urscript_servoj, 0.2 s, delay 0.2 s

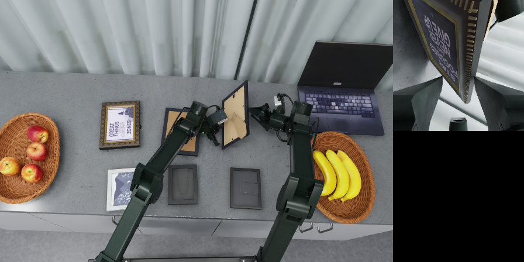R joints -17 123 97 -24 -58 31, 534 -246 159, 56 71 -42, 6 47 88, 44. L joints -29 161 143 -34 26 28, 541 -137 11, 28 -66 -69, 92 40 -1, 0. Camera -8 2 1135, 43 -4 -90, -1 -100 4
servoj([-0.2931, 2.1401, 1.6974, -0.4205, -1.0065, 0.5441]) # right
rq_move(122) # right
servoj([-0.5070, 2.8029, 2.4980, -0.5960, 0.4493, 0.4900]) # left
rq_move(255) # left

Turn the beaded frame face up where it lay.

servoj([-0.2379, 2.1103, 1.7706, -0.5541, -0.8530, 0.4960]) # right
rq_move(120) # right
servoj([-0.5041, 2.8090, 2.5076, -0.6068, 0.4403, 0.4882]) # left
